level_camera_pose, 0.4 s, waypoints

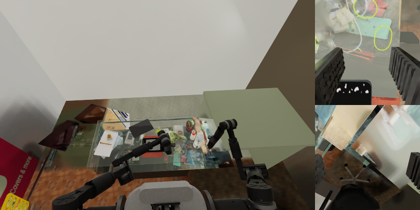R 425 1172 547, 0 100 0, 71 0 70, 80. L 86 1219 532, 27 96 3, 4 2 -100, 43. Camera 1268, -1 77 64, 100 2 0
R606793387500600500571500570080 L521805383527596503504502400043

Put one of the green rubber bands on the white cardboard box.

L528805378527596501506500400044
